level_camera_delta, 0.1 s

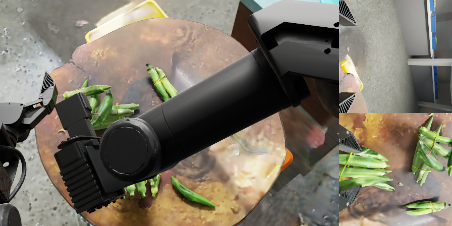R -66 736 207, 16 94 29, 89 -26 37, 60. L -291 663 379, -3 29 96, 100 0 3, 108. Camera 957, 0 92 40, 100 0 0

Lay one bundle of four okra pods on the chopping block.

R502498500500500500493
